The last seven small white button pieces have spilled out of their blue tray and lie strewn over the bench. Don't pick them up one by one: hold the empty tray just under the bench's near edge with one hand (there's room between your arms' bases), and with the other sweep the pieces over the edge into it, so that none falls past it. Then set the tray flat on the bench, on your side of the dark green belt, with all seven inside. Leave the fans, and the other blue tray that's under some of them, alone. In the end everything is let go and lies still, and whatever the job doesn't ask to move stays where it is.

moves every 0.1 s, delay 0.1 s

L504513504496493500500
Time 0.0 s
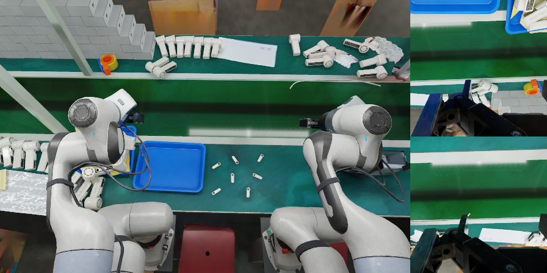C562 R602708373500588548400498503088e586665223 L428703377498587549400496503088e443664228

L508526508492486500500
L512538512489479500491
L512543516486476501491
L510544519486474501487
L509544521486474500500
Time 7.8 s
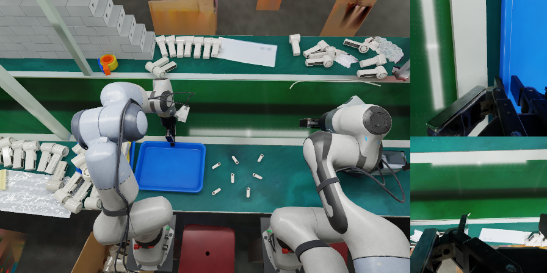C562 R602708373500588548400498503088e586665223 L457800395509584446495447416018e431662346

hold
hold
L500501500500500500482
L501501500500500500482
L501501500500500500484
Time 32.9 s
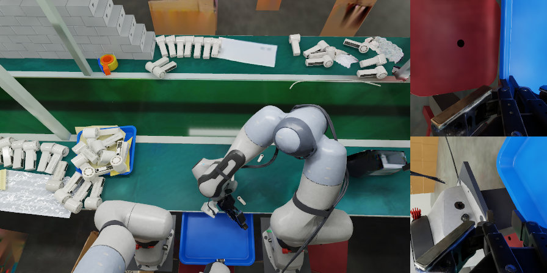C562 R543794293558547433468588534028e571664343 L512817259489584553503447585007e446670223

R502495539502494500500
R505500543502492500500
R507503547502490500500
R509504554502489499500
R506504546501491499500
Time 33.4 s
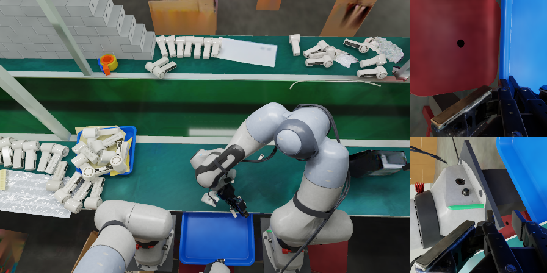C562 R545791306562547437466588532028e571662341 L512817259489584553503447585007e446670223

R505505547501490499500
R505506548501489499500e486510506
R506507553501488499500e485511507
R504507543501490498500
R504507545501489498500
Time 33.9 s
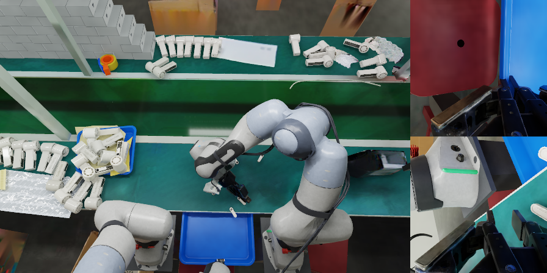C562 R548790321568547444462588529028e571663341 L512817259489584553503447585007e446670223

R505507548501489498500
R506508553501488498500
R504509544501490498500
R504511545500491498500
R505512547500490498500
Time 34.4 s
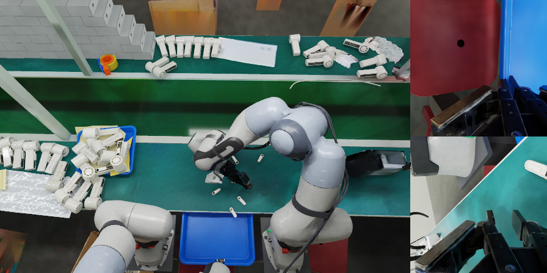C562 R551789336574548452459588526028e569663342 L512817259489584553503447585007e446670223

R506513552499489498500e486521515
R504514543499491497500e486521515
R504514544500491497500
R504514547500490497500
R505514552500489497500
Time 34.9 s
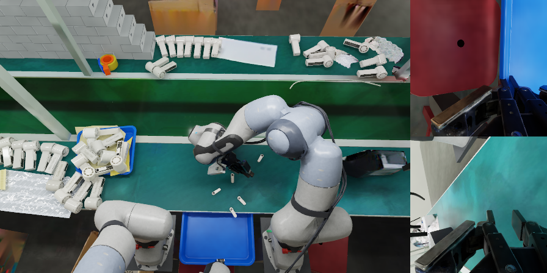C562 R554789351578548460456587521028e568665343 L512817259489584553503447585007e446670223

R504514544500491497500
R504515545500491497500
R505515548500490497500
R506515552500489496500
R505514544500491496500
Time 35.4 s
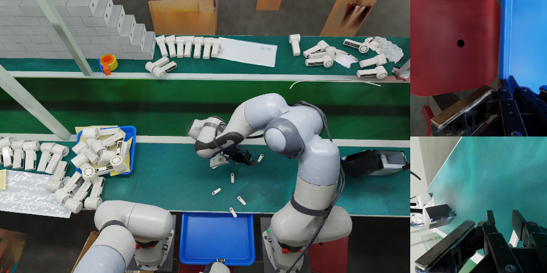C562 R556789366582549469454587516028e567667345 L512817259489584553502447585007e446670223

R504517540500492496500
R503520536500493497500
R503521534500493497500e485524513
R503521531500494496500e485523513
R502520529501494496500
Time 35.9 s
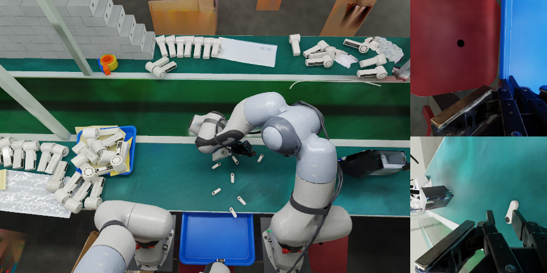C562 R559789377584548475453588512028e567670347 L512817259489584553502447585007e446670223

R499520523501495497500
R499522517501496497500
R499524514501497498500
R500526513501497497500
R499527513501497498500
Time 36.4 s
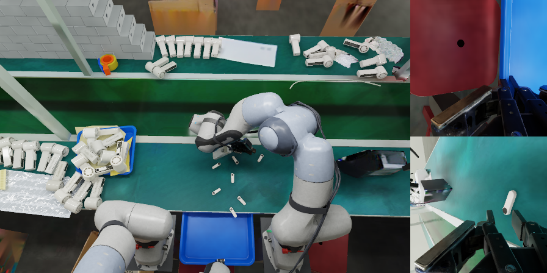C562 R559791381585547477454588510028e565672348 L512817259489584553502447585007e446670223

R499528513502498498500
R499526512502498498500
R499523512502498497500
R499521512502498497500
R499519512503497497500
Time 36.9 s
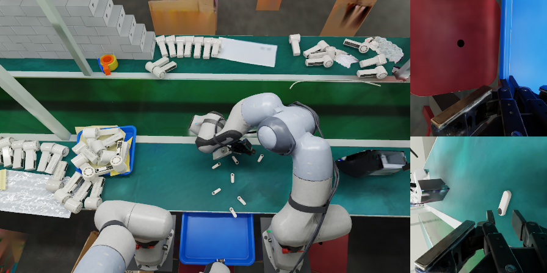C562 R559794381585547476453588510028e565674349 L512817259489584553502447585007e446670223

R499518511503497497500
R500518511503498497500
R499517508502499498500
R499514504
R499509502
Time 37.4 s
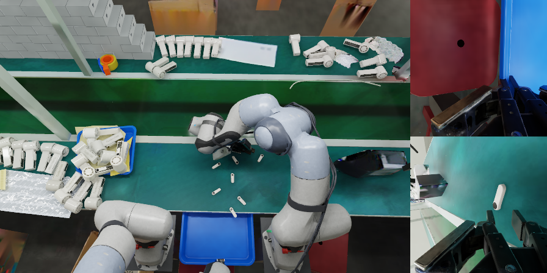C562 R559797384586546479455589510029e563676350 L512817259489584553503447585007e446670223

R500503500
hold
R501497500
R501497499
R501497499
R501497499
R501497499
R501497499
R501497499
R501497499
R501495499
R501494499
R501494498
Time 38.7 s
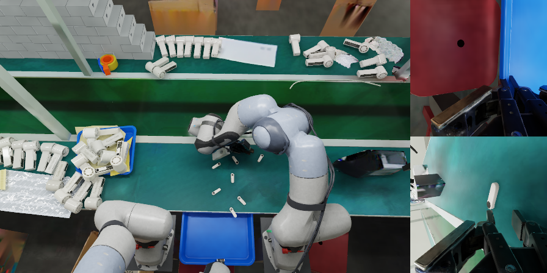C562 R559799384586546479455589511028e562679351 L512817259489584553502447585007e446670223

R501496497
R502497496
R502498496
R502498495
R501498496
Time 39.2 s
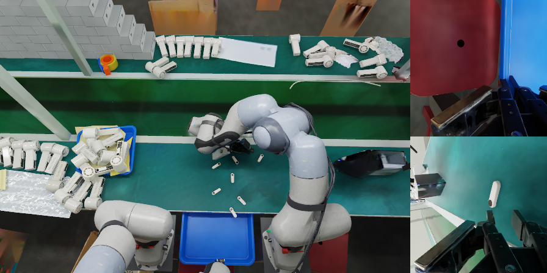C562 R559798385586546480455589511028e562678351 L512817259489584553502447585007e446670223

R501498497
R500499498
hold
hold
hold
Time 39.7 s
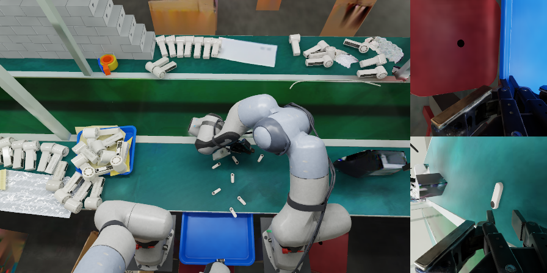C562 R559798384587546480456589511028e562677351 L512817259489584553502447585007e446670223

hold
R501506497
R502511495500499501500
R502513492
R501513491
R499509490
R497506490
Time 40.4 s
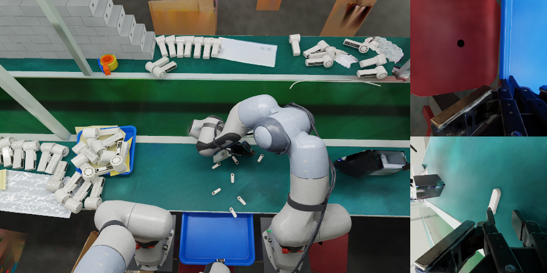C562 R560799382586546480455589509028e563677351 L512817259489584553502447585007e446670223

R496505485
R495504481
R495503477501502500500
R495503474
R495502474
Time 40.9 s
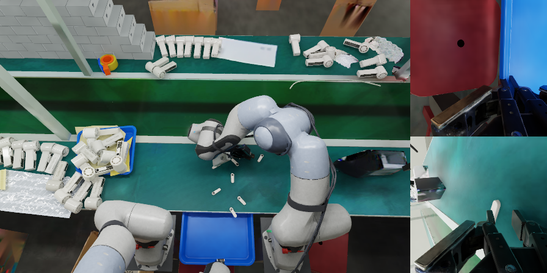C562 R559799377587546480455589508028e563676350 L512817259489584553502447585007e446670223

R495502474
R495502474
R496502473
R496502474
R496502474
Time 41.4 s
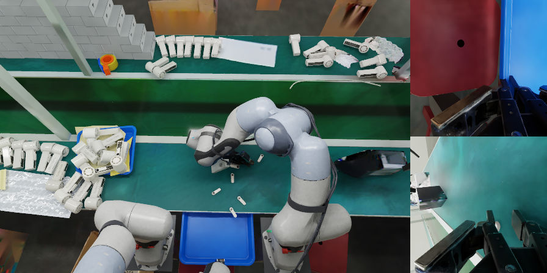C562 R557799368587545480455589508028e562674348 L512817259489584553502447585007e446670223

R495502474e493491490
R495502474e492491490
R495502475
R494502475
R493502475
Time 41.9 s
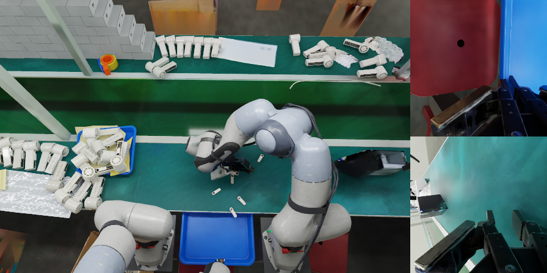C562 R556799358586546479455589508028e561672346 L512817259489584553502447585007e446670223

R493502474
R493502474
R493502474
R493502475
R492502475
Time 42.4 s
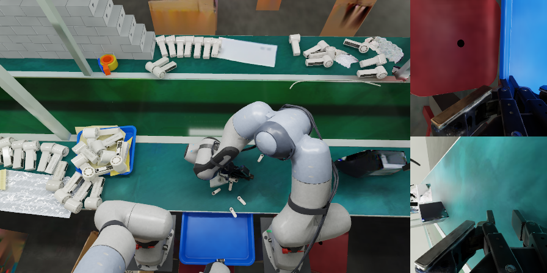C562 R555799349587545479455589508028e560670345 L512817259489584553502447585007e446670223

R492501475
R492501475
R492501475
R492501475
R492501475
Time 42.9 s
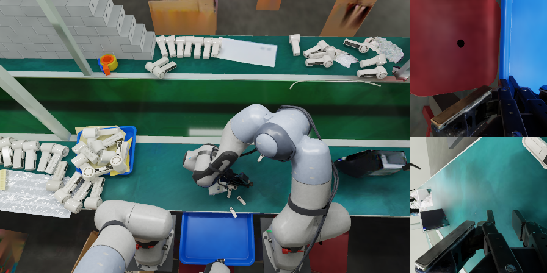C562 R554799340587545479455589508028e559669343 L512817259489584553502447585007e446670223

R492501475e487493488
R492501475e487493487
R491501476
R492501477503500500500
R492501477503501500500
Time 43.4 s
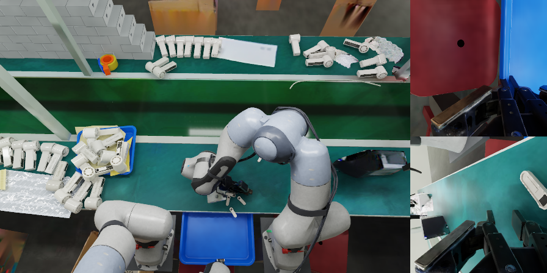C562 R552799331587545479456589508028e557668341 L512817259489584553502447585007e446670223

R492501476
R491501476
R491501476
R491501476
R491501475
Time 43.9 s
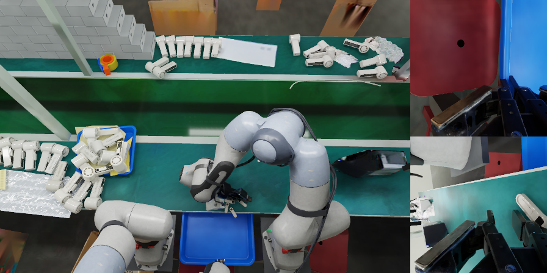C562 R551799322587545478456589509028e555667339 L512817259489584553502447585007e446670223

R491501475
R491501476
R491501476
R490501476e486497488
R490502475e486497488
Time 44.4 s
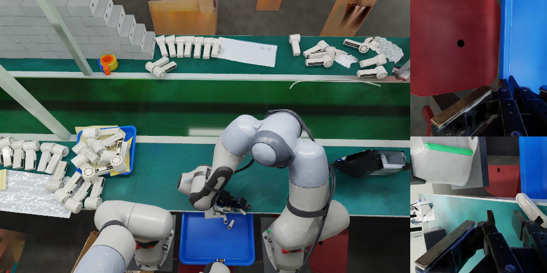C562 R549799314586545478456589509028e553667338 L512817259489584553502447585007e446670223

R490502476
R491502476
R491503478
R492503480
R495488489
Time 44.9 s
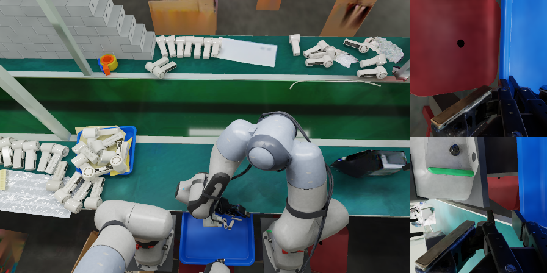C562 R548799305587545479456589509028e550666335 L512817259489584553502447585007e446670223

R497473497
R506474514502503501500
R516478529503504501500
R524485539502505501500e524474484
R520490531500504501500
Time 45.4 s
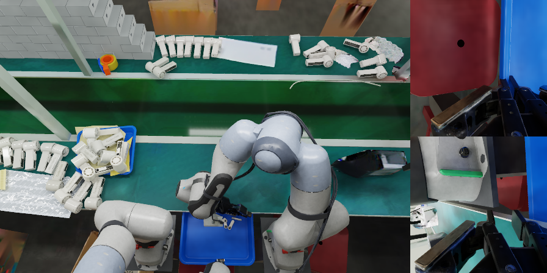C562 R549794307586546477456589512028e553662332 L512817259489584553502447585007e446670223

R520495533500503501500
R520498535501502501500
R522499540501502501500
R517500534
R519500537501501501500
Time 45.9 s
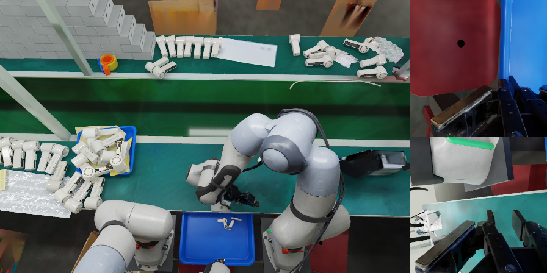C562 R558792317584545471457589514028e559658331 L512817259489584553502447585007e446670223

R521500540501501501500
R524500545501501501500
R517500538
R517500540501501502500
R517500543502501502500
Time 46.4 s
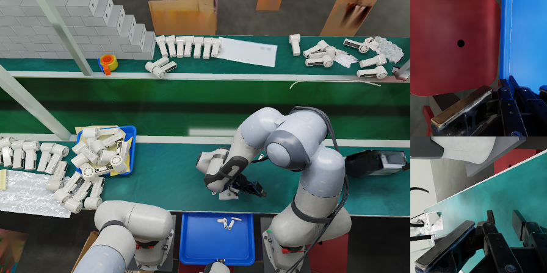C562 R567792328583545467458590516028e565657333 L512817259489584553502447585007e446670223

R520500548502502502500
R515500540
R516500542501501501500
R518500544501501501500
R521500549501501500500
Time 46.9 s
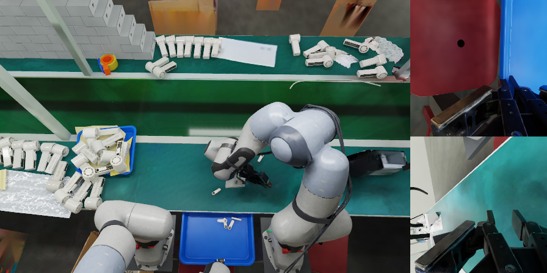C562 R575792339581546463458589518028e569657334 L512817259489584553502447585007e446670223

R517500541
R518500542500502500500
R520500543500502499500
R524500548500502499500e503511513
R519501540e501511513
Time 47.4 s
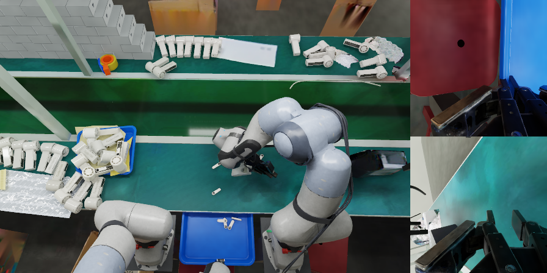C562 R583792351579547460458588521028e573657336 L512817259489584553502447585007e446670223

R520503541499501498500
R520504543499501498500
R522505546499502498500
R518506540
R517510537499502498500
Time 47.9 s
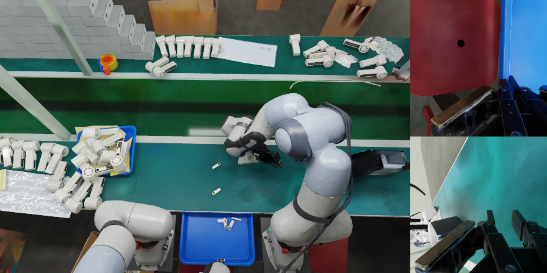C562 R590790363576548457458588523028e576658338 L512817259489584553502447585007e446670223

R515513534499501497500
R514514532498500497500
R513513529498500497500
R511512526498500497500
R508510522499499497500
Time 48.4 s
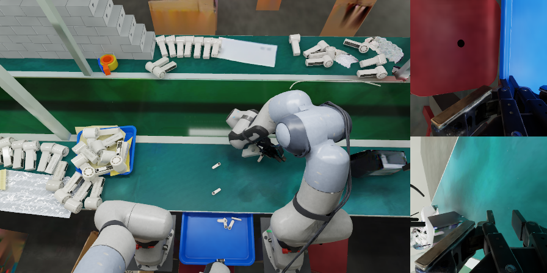C562 R595792371575548455458588525028e578661342 L512817259489584553502447585007e446670223

R506511518499499497500
R504512515499498497500
R504513514499498497500
R504515513499498497500
R504516513499498497500
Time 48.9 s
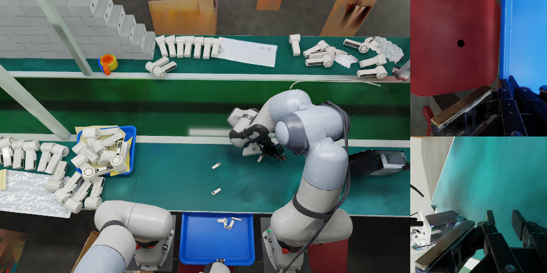C562 R596795372575548454459588524028e578664344 L512817259489584553502447585007e446670223

R504515514500498497500
R504513514500498497500
R503510514
R503509514
R503508514
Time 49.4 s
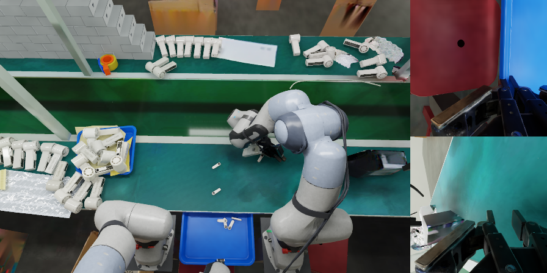C562 R596797372575547453459588523029e578666346 L512817259489584553502447585007e446670223

R503508514
R502507511
R501505507
R500502503
hold
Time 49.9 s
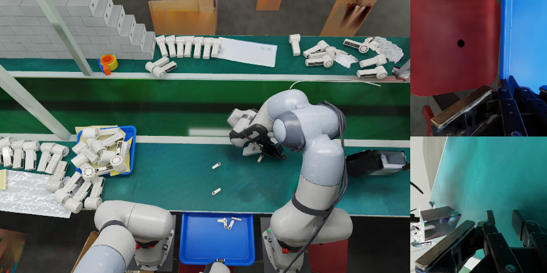C562 R597799376576547454459588523029e578668348 L512817259489584553502447585007e446670223

R499497500
R499496500
R501497499
R501497499
R501498499
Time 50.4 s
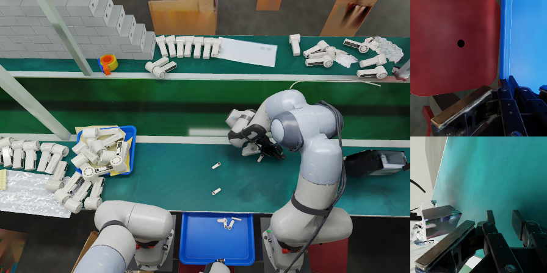C562 R597799376577545455461589523029e577669348 L512817259489584553502447585007e446670223

R501498499
R501498499
R501498499
R501498499
R500496499
R500494499
R500495499
R500495498
R500497497
R500498496
R500498496
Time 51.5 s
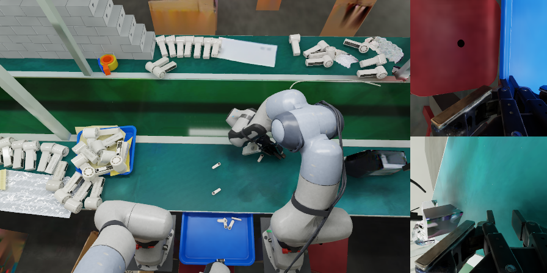C562 R597798377577546455461589524029e577668348 L512817259489584553502447585007e446670223

R500498496
R500498496
R500498497
R500499498
hold
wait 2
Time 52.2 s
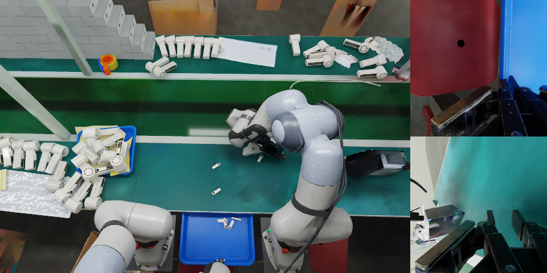C562 R598797376577545455461589523029e577668347 L512817259489584553502447585007e446670223

R499502500
R499502500
R499502500
R499502500
R499502500
R499502500
R500507498
R501513496501499502500
R501515495
R501514495
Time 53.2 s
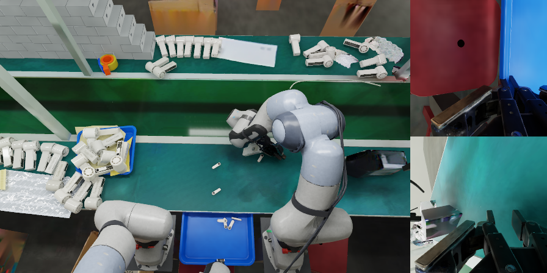C562 R597799375576547455459588523029e577668347 L512817259489584553502447585007e446670223

R501510496
R500510496
R497510494
R495510491
R491509488
R488508485
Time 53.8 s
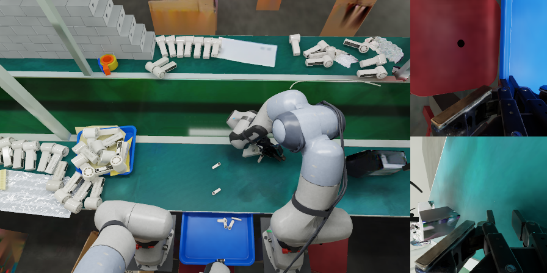C562 R597799374576547456459588522028e577668347 L512817259489584553502447585007e446670223

R484507482501501499500
R481506480
R479505479501503499500
R477504478501503499500
R477503477501503499500
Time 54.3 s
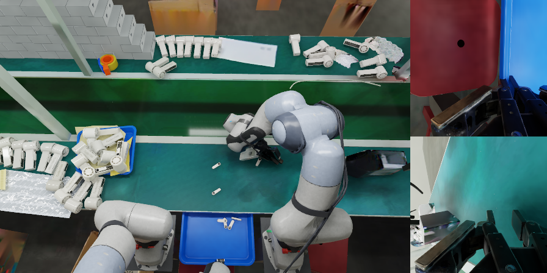C562 R592799370576547455459588522028e576667347 L512817259489584553502447585007e446670223

R478502477502502499500
R479502477502502498500
R479502477502502498500
R480502477502502498500
R480502477
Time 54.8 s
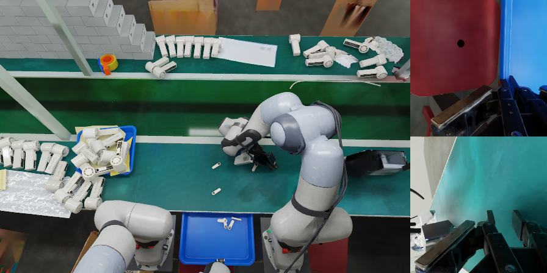C562 R586799363576546454459589522028e574666346 L512817259489584553503447585007e446670223

R481502477
R481502477
R481502477
R481502477
R481502477
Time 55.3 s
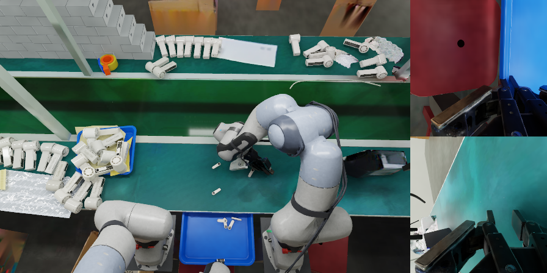C562 R580799355576546454460589522028e572666345 L512817259489584553503447585007e446670223

R481502477
R481502477502502499500
R481502477502502499500
R481502478502502499500e485497492
R482502478502502499500e485496492
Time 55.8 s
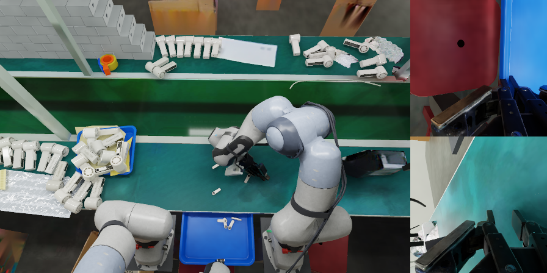C562 R574799348575546453460589522028e570665343 L512817259489584553503447585007e446670223

R482502477503502499500
R483502478503501499500
R483502478503501499500
R483502477503502499500
R482502477503502499500
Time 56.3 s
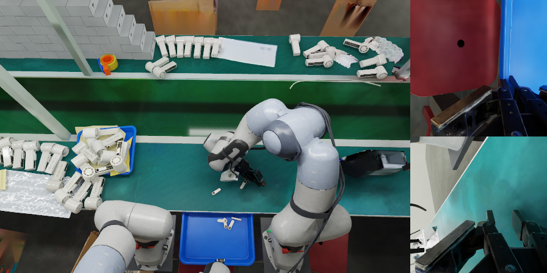C562 R568799341575546452460589522028e566664342 L512817259489584553503447585007e446670223

R483502477502502499500
R483502477
R483502476
R483502476503501499500
R483502476503501499500
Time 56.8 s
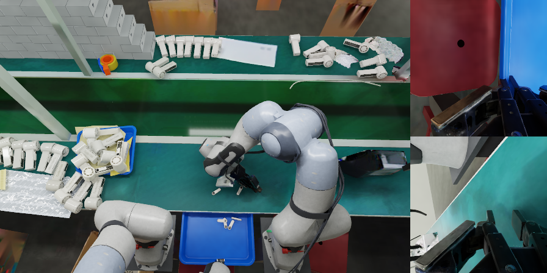C562 R563799333574546451460589523028e564664341 L512817259489584553503447585007e446670223

R483502476503501499500
R483502476503502499500
R483503476503502499500
R484503476502502499500
R484503476
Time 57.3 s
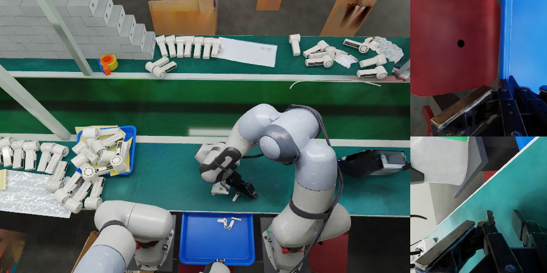C562 R557799326574546451460589523028e562663339 L512817259489584553503447585007e446670223

R484504476
R484504475503501499500
R484504475503501499500
R485505474502502499500
R485505474502502499500
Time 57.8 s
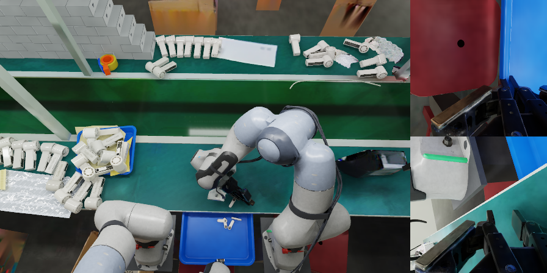C562 R553799318574547451460588524028e560663338 L512817259489584553503447585007e446670223

R485506474502502499500e485503495
R485506474502502499500
R484506474
R484507473
R484508473502502499500
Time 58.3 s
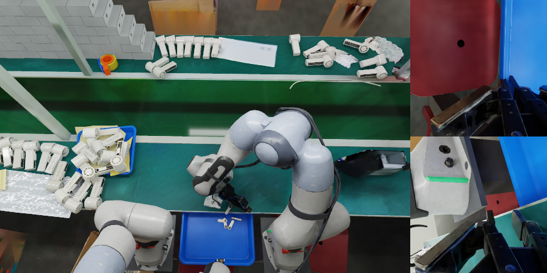C562 R549799310573547450460588524028e557663336 L512817259489584553503447585007e446670223

R485508473502502499500
R485509472502502499500
R485509472502502499500
R485509471
R485508471501503499500
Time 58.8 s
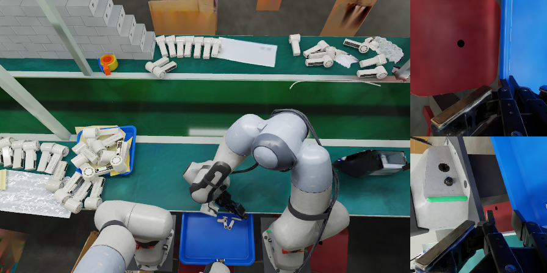C562 R544800303572548451459587526028e554663335 L512817259489584553503447585007e446670223

R488494477
R492479483
R494476505500498498500
R496475525501494497500
R496478535502493498500e498490487
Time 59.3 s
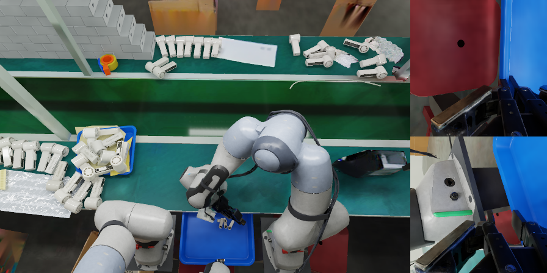C562 R541797298572548451459588525028e554662333 L512817259489584553503447585007e446670223

R493485544501490499500e494497493
R494491551501488499500
R494496555501486498500
R494498540501489497500
R493500539501489497500
